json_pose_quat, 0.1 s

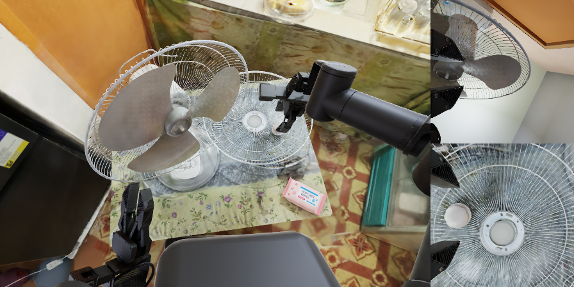R 537 -205 116, 3 10 -99, 100 -5 2, 74. L 227 191 368, 85 -18 49, -42 -78 45, 36. Camera 143 21 898, 35 1 -94, 2 -100 0
{"right": {"position": [0.537, -0.205, 0.116], "rotation": [0.027, -0.723, -0.689, -0.046], "gripper": 0.074}, "left": {"position": [0.227, 0.191, 0.368], "rotation": [0.317, 0.496, 0.086, 0.804], "gripper": 0.036}}

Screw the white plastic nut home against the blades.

{"right": {"position": [0.540, -0.204, 0.115], "rotation": [0.019, -0.717, -0.696, -0.027], "gripper": 0.073}, "left": {"rotation": [0.316, 0.497, 0.086, 0.804], "gripper": 0.035}}
